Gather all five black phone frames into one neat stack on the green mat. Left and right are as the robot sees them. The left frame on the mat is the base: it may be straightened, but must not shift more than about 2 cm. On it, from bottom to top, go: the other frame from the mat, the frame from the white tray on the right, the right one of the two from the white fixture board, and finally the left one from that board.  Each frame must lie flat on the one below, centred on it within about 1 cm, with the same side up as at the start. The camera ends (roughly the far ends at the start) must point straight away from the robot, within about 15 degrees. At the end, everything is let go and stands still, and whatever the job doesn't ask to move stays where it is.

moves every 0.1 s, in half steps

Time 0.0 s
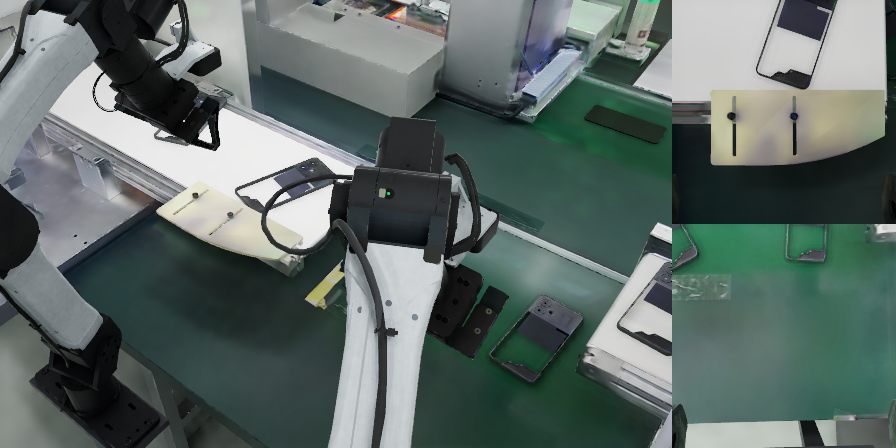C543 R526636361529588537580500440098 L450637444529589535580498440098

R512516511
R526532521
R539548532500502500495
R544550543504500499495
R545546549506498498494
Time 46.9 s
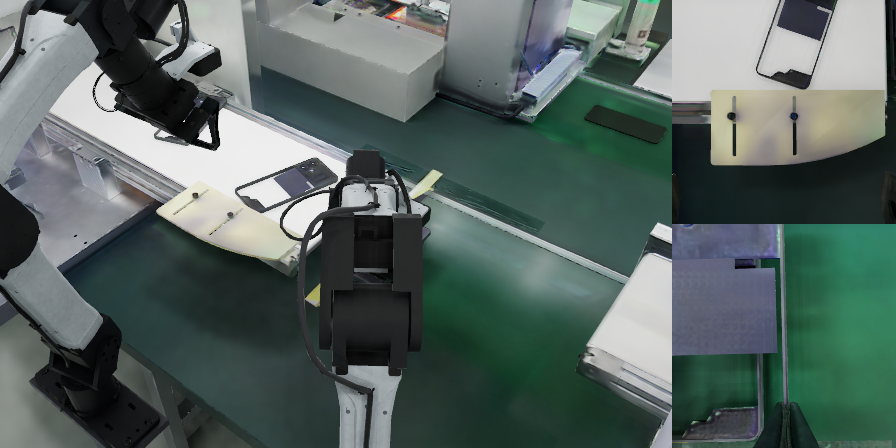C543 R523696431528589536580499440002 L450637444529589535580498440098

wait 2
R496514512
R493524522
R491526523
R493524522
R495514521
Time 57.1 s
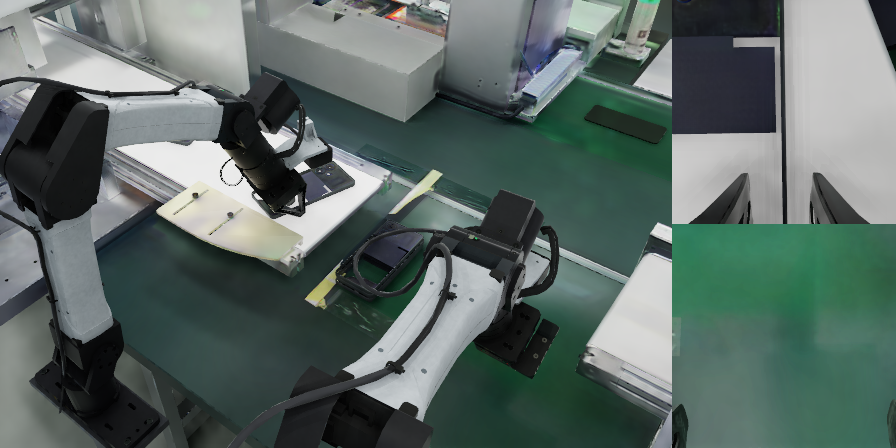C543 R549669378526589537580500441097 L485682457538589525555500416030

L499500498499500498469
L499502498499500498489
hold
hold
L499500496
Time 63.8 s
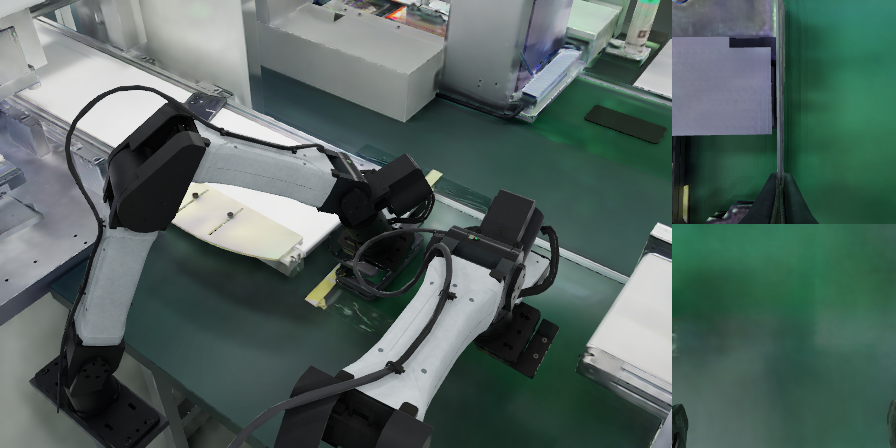C543 R549669378526589537580500441097 L522694438528588539581500442003

L501550509495504506498
L502542506495504503498
L501540502495502503498
L503540498495502503498
L502546496495502503498
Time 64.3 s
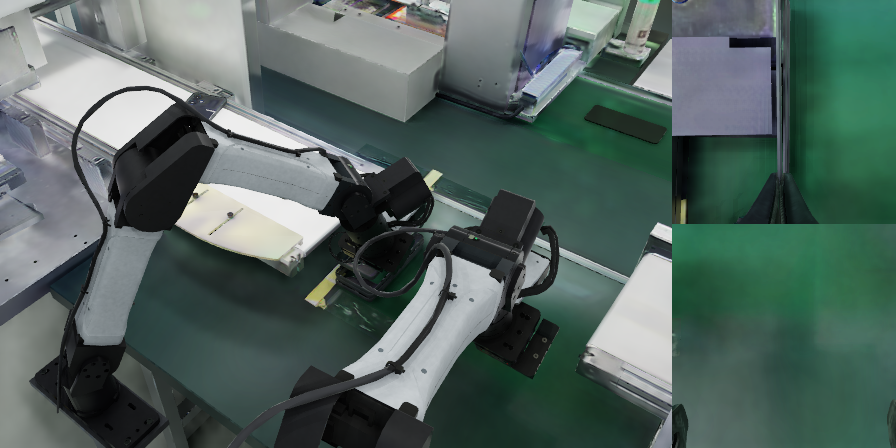C543 R549669378526589537580500441097 L522697439527588539581501441003

L501544497495502503498
L499540496495502503498
L501532497495502503498
L501528497495502503498
L499530496495502503498
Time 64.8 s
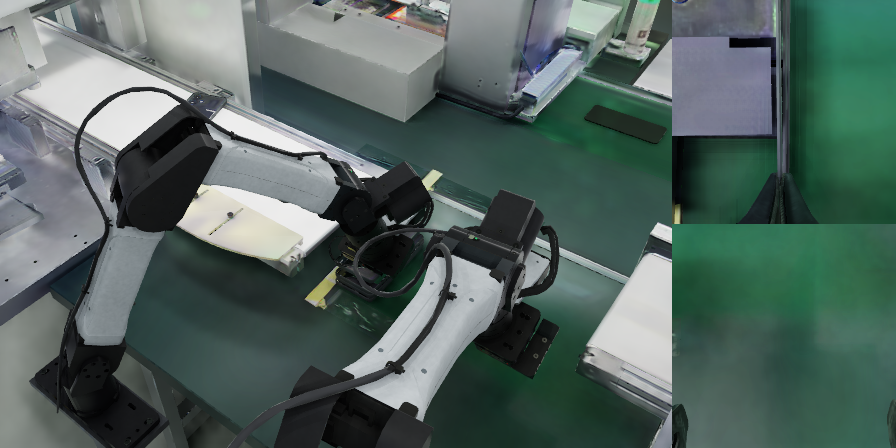C543 R549669378526589537580500441097 L523699439527588539581501441003

L499530496495502503498
L499526496495502503498
L498516497
L500506500
hold
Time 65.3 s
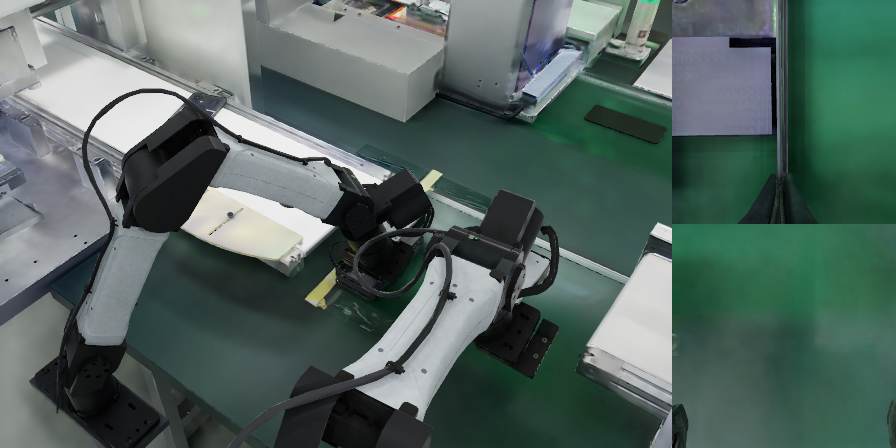C543 R549669378526589537580500441097 L522703439526589537581501441003

hold
L500500500500500500528
L500500500500500500528
L500500500500500500519
hold
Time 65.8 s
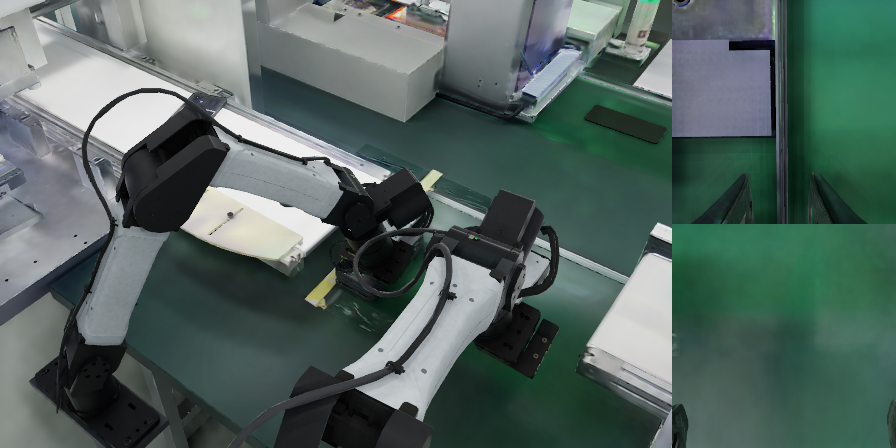C543 R549669378526589537580500441097 L523703439527589537580501441029

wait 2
L499472498
L499446498
L498400497
L501354497
L489330498
L470324499
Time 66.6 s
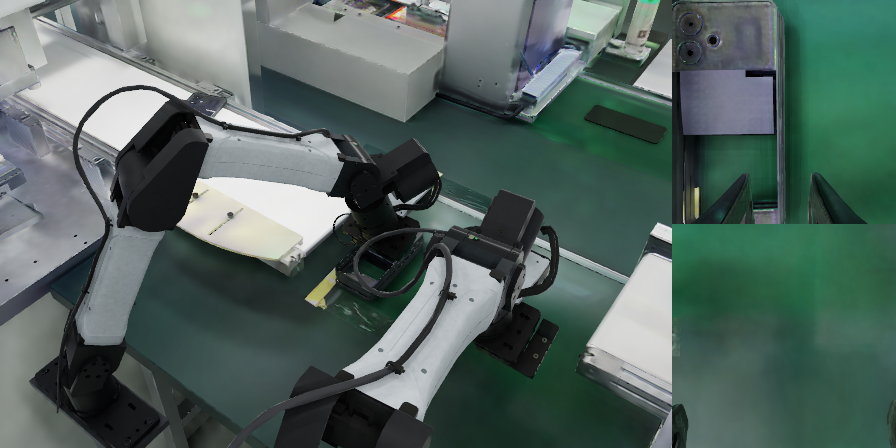C543 R549669378526589537580500441097 L523687439526589537580501441029

L446366513501496497500
L428410530498494501500
L417450542498492504500
L421464544499494503500
L424468542500496500500
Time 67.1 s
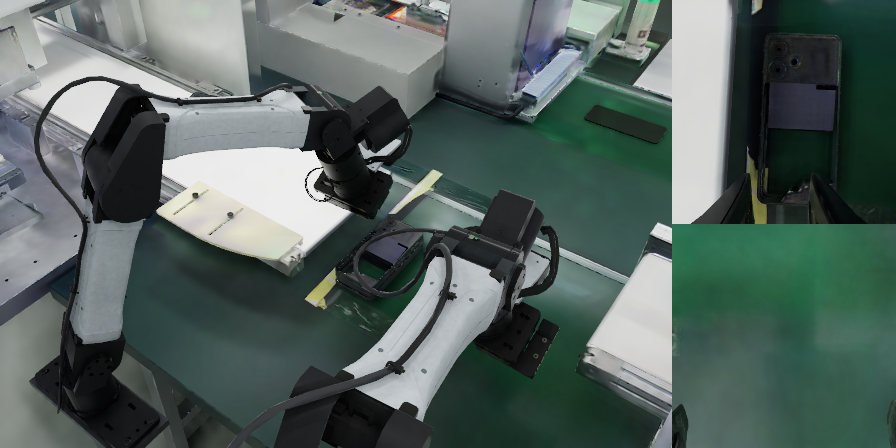C543 R549669378526589537580500441097 L511676448523590538584501446029

L429466541
L433464543502498496500
L437462546504498495500
L439462546504498495500
L442462547505498494500
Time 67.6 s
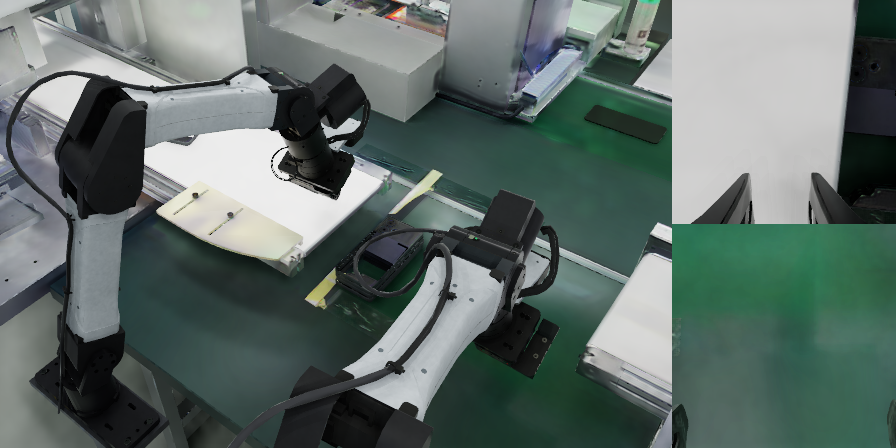C543 R549669378526589537580500441097 L497676459519591537587502450029

L441462548504498492500
L441462548504498492500
L442460547505500494500
L444460546507500493500
L445460547507500493500
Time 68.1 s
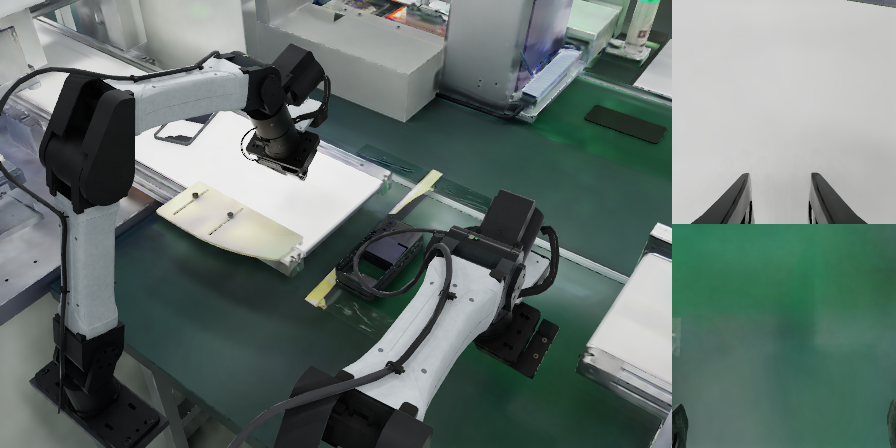C543 R549669378526589537580500441097 L483675471517591537589502455029

L445458547507500493500
L445456550507500493500
L448454552509500492500
L450454554510500493500
L451456555508500494500
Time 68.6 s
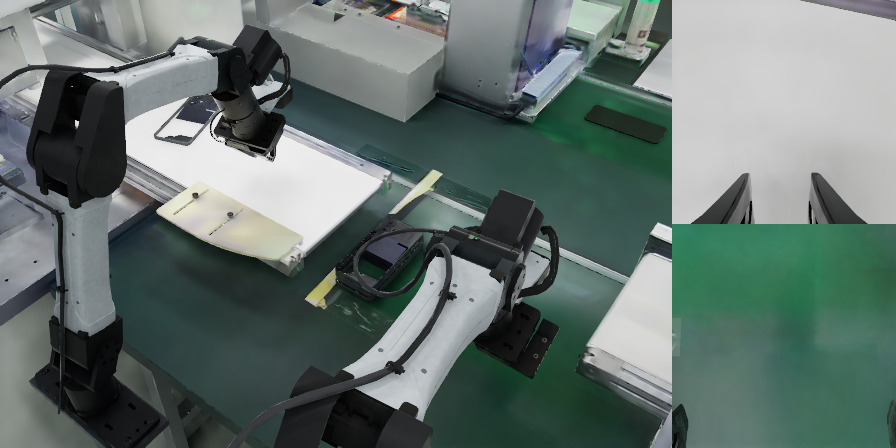C543 R549669378526589537580500441097 L469673482516591539591501459029

L451462555507500495500
L451472555504498495500
L450480554
L448482552501498497500
L448478552
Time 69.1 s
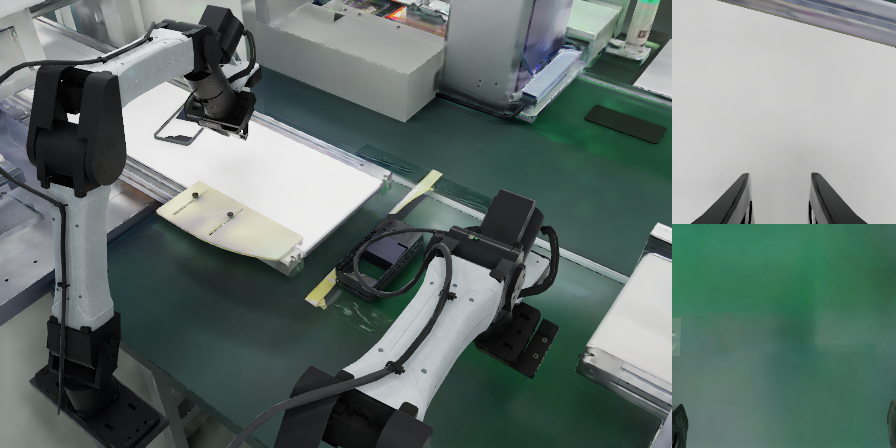C543 R549669378526589537580500441097 L457671493516590541593500463029

L448476552502498499500
L448476552
L449478549501498497500
L468482531
L474488525
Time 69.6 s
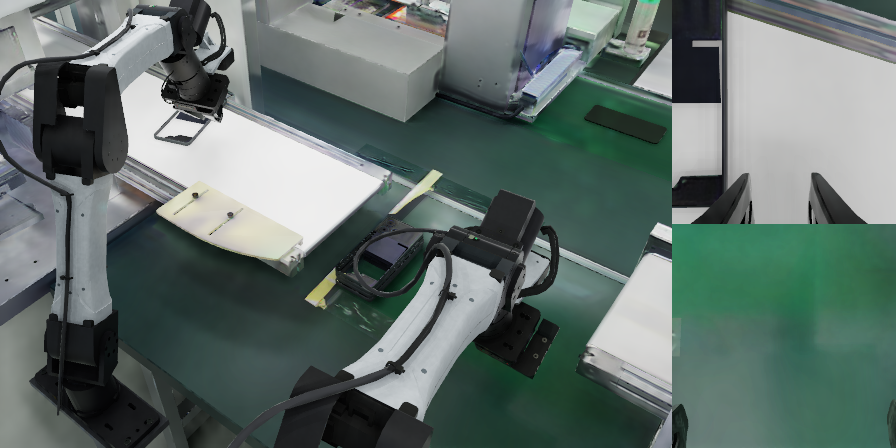C543 R549669378526589537580500441097 L444670504513590542595501468029

L479488522
L479488526501504497500
L479488522
L485488517
L492490513
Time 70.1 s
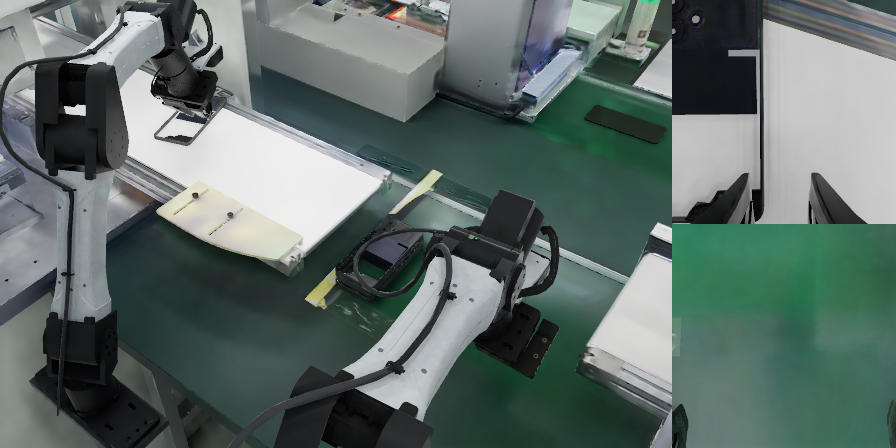C543 R549669378526589537580500441097 L439671509513590541595501468029

L495490513
L495490513
L493490512
L495490513
L495490513
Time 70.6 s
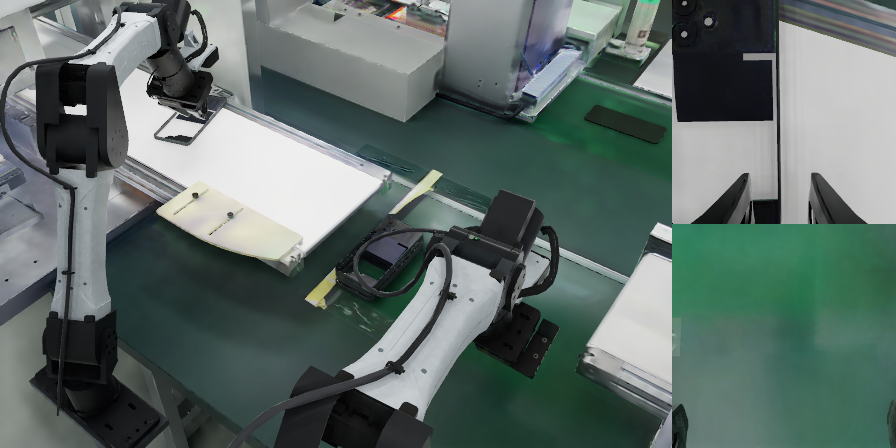C543 R549669378526589537580500441097 L436673511514590541595500468029

L498486511
L501484509
L506482505
L508482504
L507484503
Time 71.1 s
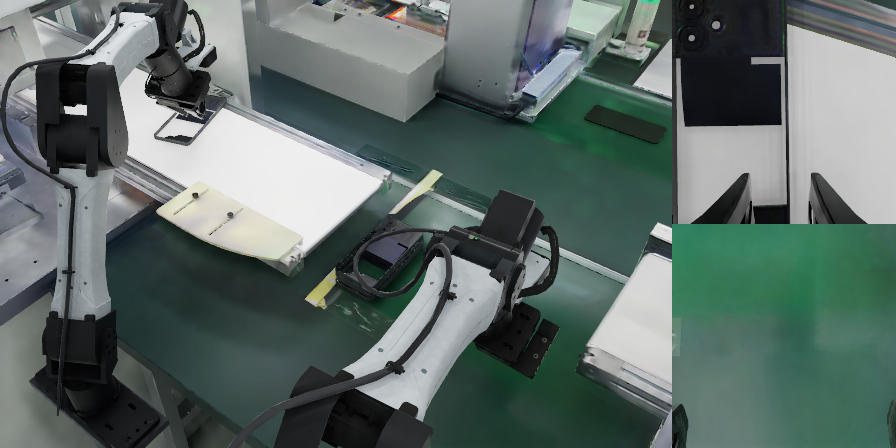C543 R549669378526589537580500441097 L436673512514590541594500467029

L507484503
L507486503
L504490502
L502496499
hold
